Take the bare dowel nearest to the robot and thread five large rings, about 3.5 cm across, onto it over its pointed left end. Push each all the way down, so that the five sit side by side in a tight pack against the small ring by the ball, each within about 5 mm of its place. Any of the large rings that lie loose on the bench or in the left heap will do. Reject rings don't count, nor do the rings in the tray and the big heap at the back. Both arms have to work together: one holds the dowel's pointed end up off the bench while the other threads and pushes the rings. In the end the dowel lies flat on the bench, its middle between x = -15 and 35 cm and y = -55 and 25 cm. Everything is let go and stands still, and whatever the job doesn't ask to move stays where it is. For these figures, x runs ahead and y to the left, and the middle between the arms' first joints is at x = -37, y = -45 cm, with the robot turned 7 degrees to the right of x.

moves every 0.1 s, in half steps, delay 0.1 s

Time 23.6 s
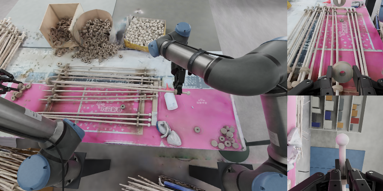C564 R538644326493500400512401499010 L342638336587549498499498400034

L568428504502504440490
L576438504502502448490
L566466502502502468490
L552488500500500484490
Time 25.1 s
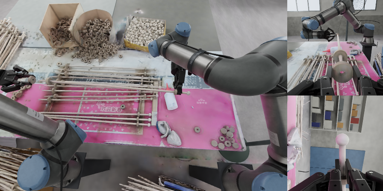C564 R538644326493500400512401499010 L369625337599511496496500400034

L560506498
L558506498
L556506498
L550506498
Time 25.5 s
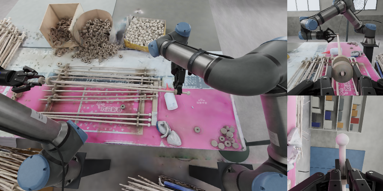C564 R538644326493500400512401499010 L380626336599511496496500400034

L544506498
L524504498
L510502500
hold
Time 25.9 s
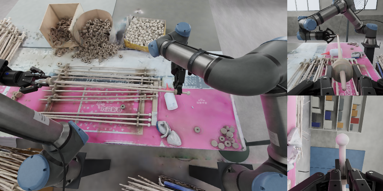C564 R538644326493500400512401499010 L387626336599511496496500400034

hold
L500500500500502500514
L502500500500502500514
L470498500500502500514
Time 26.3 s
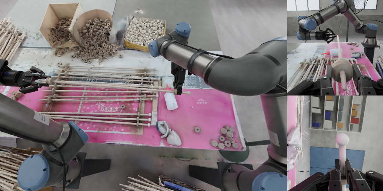C564 R538644326493500400512401499010 L387626336599511496496500400037

L438494502500500500509
L392504495496496510500
L374516487494494522500
L384544471490488540500
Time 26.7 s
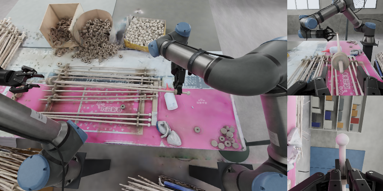C564 R538644326493500400512401499010 L374627335599515497497499400048

L412560461488484552500
L436572450486480558500
L440572450486482558500
L442574448486482558500
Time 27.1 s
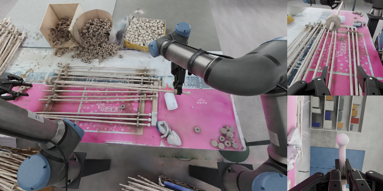C564 R538644326493500400512401499010 L357638328589545504508492401048

L442574450486482560500
L442572448486482560500
L442572450486482558500
L440572448486482558500
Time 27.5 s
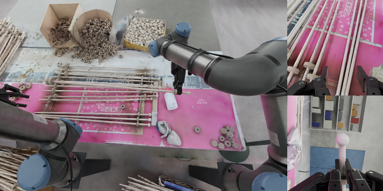C564 R538644326493500400512401499010 L347651319565576508523490403048

L440572448486480558500
L440572448486480558500
L440570448486480558500
L446564452486484554500
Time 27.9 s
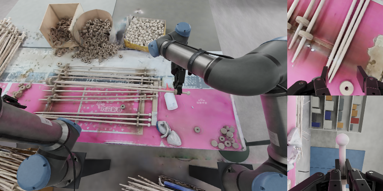C564 R538644326493500400512401499010 L335665310532595506538493408048

L450558456486486550500
L464542470490490536500
L476530480494492524500
L490514490498496510500
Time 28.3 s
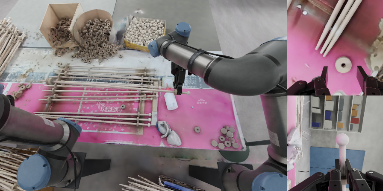C564 R538644326493500400512401499010 L327675303503600501547499412048

L498506496
hold
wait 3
L502520496
L502540494
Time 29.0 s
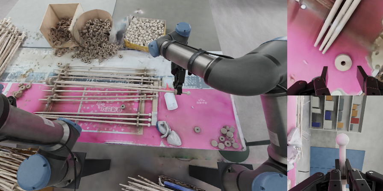C564 R538644326493500400512401499010 L326676302500600500549500413048

L502548494
L502540496
L502530498
L502528498
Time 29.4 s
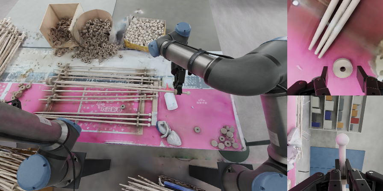C564 R538644326493500400512401499010 L327683301500600500548500413048

L500518500500500500460
L500510498500500500460
L500504500500500500460
L500502498500500500466
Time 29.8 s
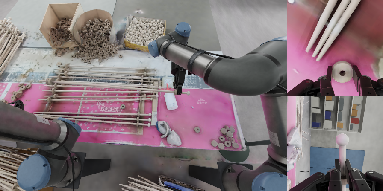C564 R538644326493500400512401499010 L327686301500600500548500413034

L500502500500500498466
L502502500500500498466
hold
hold
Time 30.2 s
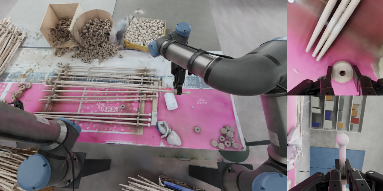C564 R538644326493500400512401499010 L326686301500600500548500413034

L502470502
L504440504500502496490
L514400524506508476490
L528386540512514456490
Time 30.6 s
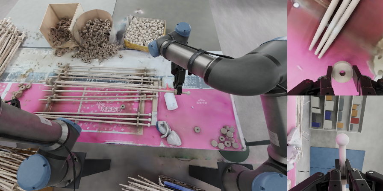C564 R538644326493500400512401499010 L327679302503600500548499412034

L536390556516518440490
L540408558516520436490
L540422560516520434490
L542422558516520436490
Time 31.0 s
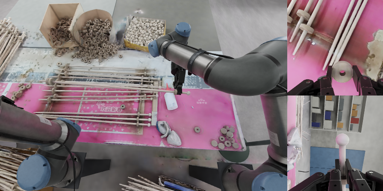C564 R538644326493500400512401499010 L334660311539592507536491407034

L540422558516520436490
L540422558516520436490
L540422560516520434490
L540422560516520434490
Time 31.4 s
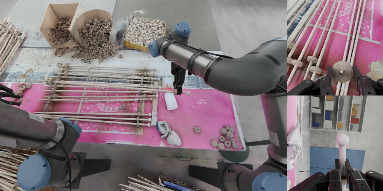C564 R538644326493500400512401499010 L342646322574567507519489402034

L538420560516522434490
L538420558516522436490
L546430552514520440490
L554438548512516446490
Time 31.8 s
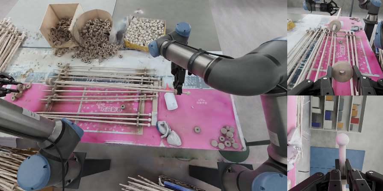C564 R538644326493500400512401499010 L349631332595531500502495400034

L554464528508510466490
L548486514504504484490
L528502500
L512500502
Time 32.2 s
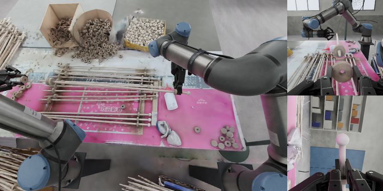C564 R538644326493500400512401499010 L359625337599511495495499400034

hold
hold
L528502500
L556504498
L574506496
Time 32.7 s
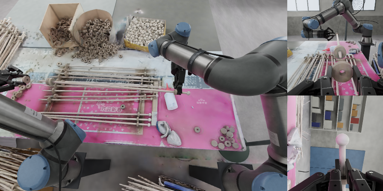C564 R538644326493500400512401499010 L362625337599511495495499400034

L568506496
L562506498
L558506498
L556506498
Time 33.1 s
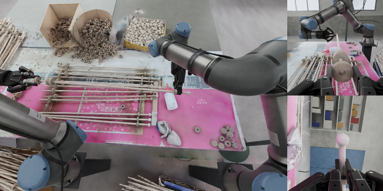C564 R538644326493500400512401499010 L374626336599511495495500400034

L556506498
L550504498
L544504498
L526502500
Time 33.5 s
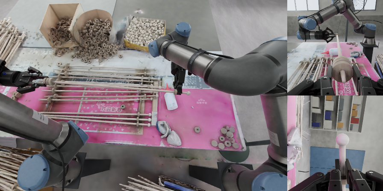C564 R538644326493500400512401499010 L384627336599511495495500400034

L512502500
hold
hold
hold
L500500500500500500514
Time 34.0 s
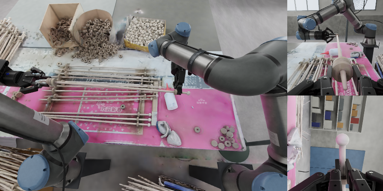C564 R538644326493500400512401499010 L386627336599511495495500400034

L502500500500500500514
L470496502500500500514
L438494502500500500509
L388500499502502506500
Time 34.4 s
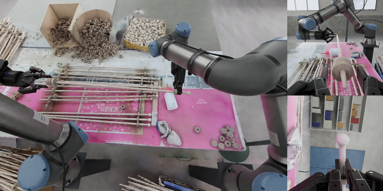C564 R538644326493500400512401499010 L384627336599511495495500400048

L366508493504502512500
L354534477508506532500
L362556463510510546500
L368574451512512558500
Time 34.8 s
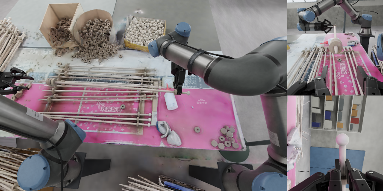C564 R538644326493500400512401499010 L360630333597524494493502400048

L370574449514512560500
L370574449514512562500
L370574449514514560500
L370574449514514560500
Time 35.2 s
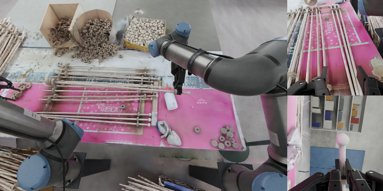C564 R538644326493500400512401499010 L336644324580559490483506402048

L370574449514514560500
L370574451514512560500
L370574451514512560500
L370574449514512560500
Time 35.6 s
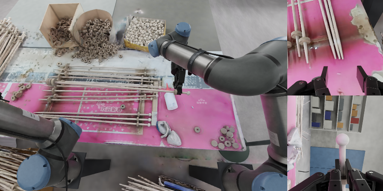C564 R538644326493500400512401499010 L312658315551586491472507404048

L370572449514514560500
L380566453512512556500
L390560459512512550500
L422544468508508536500
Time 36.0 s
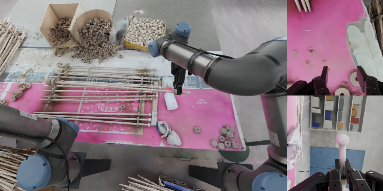C564 R538644326493500400512401499010 L289671306515599497463503407048

L444532478506506524500
L476516490502502510500
L490508496
hold
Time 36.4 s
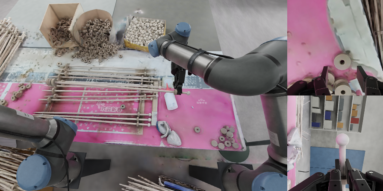C564 R538644326493500400512401499010 L279676303500600500459500409048

hold
L502522498
L502542496
L502548494
L500540496
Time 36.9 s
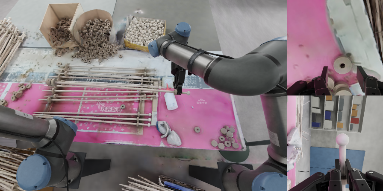C564 R538644326493500400512401499010 L280680302500600500459500409048

L500530498
L500528500
L500518500500500500460
L500510500500500500460
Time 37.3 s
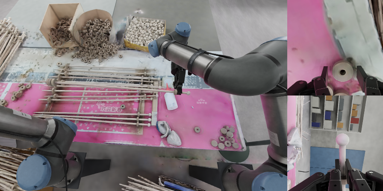C564 R538644326493500400512401499010 L279686302500600500459500409048

L500504500500500500460
L500502500500500500466
L500502500500500500466
L502502498500500500466
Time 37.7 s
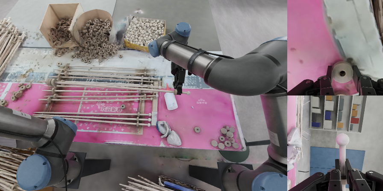C564 R538644326493500400512401499010 L279686302500600500459500409034

L504470500498500498490
L508438502498498496490
L538400520494494478490
L570390534492490462490
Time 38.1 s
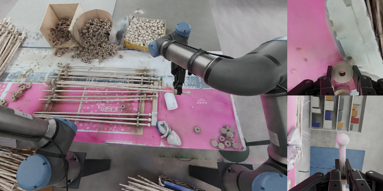C564 R538644326493500400512401499010 L281680302503600499460501408034

L602394551488488444490
L614408555486488438490
L620416559484486432490
L620418559484486432490
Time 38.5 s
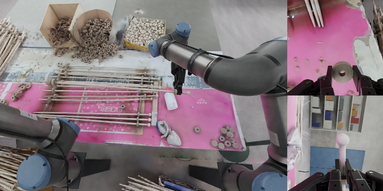C564 R538644326493500400512401499010 L299662311538592493468506405034

L620418559484486432490
L620420559484486432490
L618418559484486432490
L618418559484484434490
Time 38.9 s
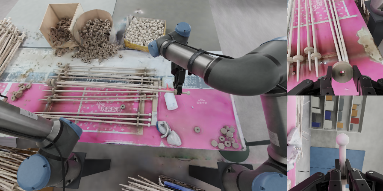C564 R538644326493500400512401499010 L322646322574566489480507402034

L618416561486486434490
L618418561484486434490
L614430553488488440490
L612442543488488450490
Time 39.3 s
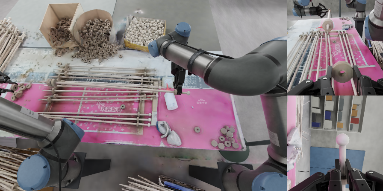C564 R538644326493500400512401499010 L344631333596528492491503400034

L586468523494494470490
L564488512496498486490
L530498500
L514498500
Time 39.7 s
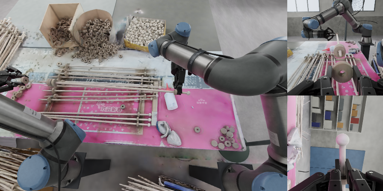C564 R538644326493500400512401499010 L359626337599510495495500400034

hold
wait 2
L526500498
L554504496
L572506494
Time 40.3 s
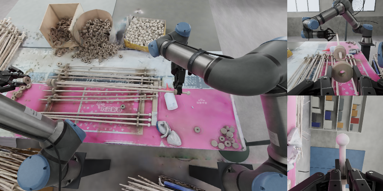C564 R538644326493500400512401499010 L362626337599510495495500400034

L568506496
L562506496
L560506498
L558506498
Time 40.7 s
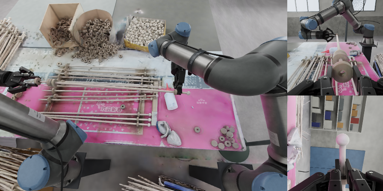C564 R538644326493500400512401499010 L374627336599510495495500400034

L558506500
L552506498
L544504498
L526502500
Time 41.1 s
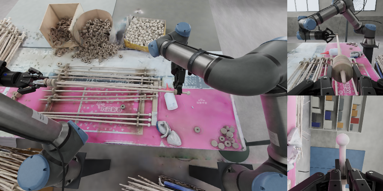C564 R538644326493500400512401499010 L384628335599510495495500400034

L510502500
hold
hold
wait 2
L502500500500498500514
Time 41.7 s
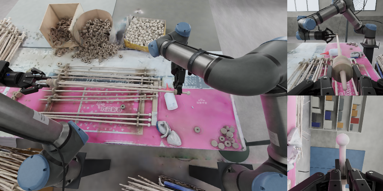C564 R538644326493500400512401499010 L386628335599510495495500400034

L504500500500498500514
L472496502500498500514
L438494502500500500509
L390500509504506508500
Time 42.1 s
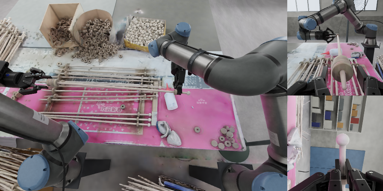C564 R538644326493500400512401499010 L384628335599510496496500400048

L368508513510510514500
L366530521518520530500
L384548525524526540500
L402562529528530548500
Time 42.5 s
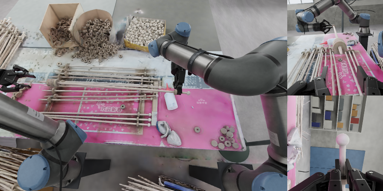C564 R538644326493500400512401499010 L361631338597523490488506401048

L406562529530530546500
L408562529530530546500
L408562531528530548500
L410562531528530548500
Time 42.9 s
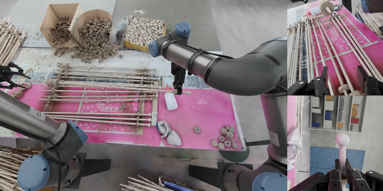C564 R538644326493500400512401499010 L344642343582554480465518408048

L410560531528530548500
L408558529530532548500
L408558529528530548500
L408558531528530546500
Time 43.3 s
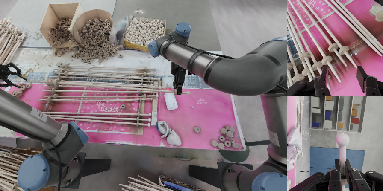C564 R538644326493500400512401499010 L327654349557579478443519420048

L410556531528530546500
L410556531530532548500
L410556531530532548500
L416552531526528544500
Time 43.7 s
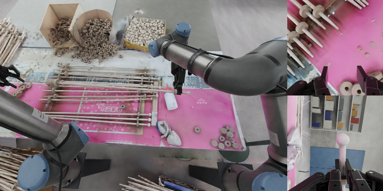C564 R538644326493500400512401499010 L310665354526596487424512437048

L424546526524526540500
L444534518516518528500
L462524512512512520500
L482512506504504508500
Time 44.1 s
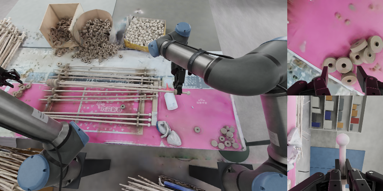C564 R538644326493500400512401499010 L297672359503600499414502450048

L494506502
hold
hold
hold
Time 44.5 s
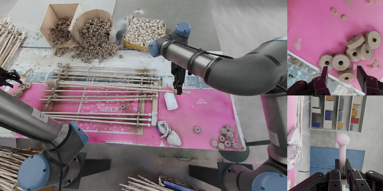C564 R538644326493500400512401499010 L296673359500600500413500451048

L500522500
L502542498
L502548498
L502538498
L500530500
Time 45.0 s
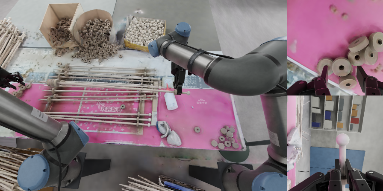C564 R538644326493500400512401499010 L296679359500600500413500451048

L502528498
L502518500500502500460
L502510498500502500460
L500504500500502500460
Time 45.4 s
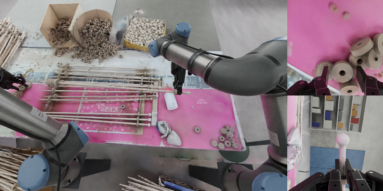C564 R538644326493500400512401499010 L296683359500600500413500451041

L500504500500500500466
L502504500500500500466
L502502500500500500466
L502504498
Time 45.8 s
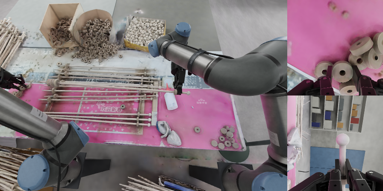C564 R538644326493500400512401499010 L296683359500600500413500451034

L502502498
hold
L502502498
L506472498498498498490
L508442496498498496490
L530406488488488480490
L554392478480478464490
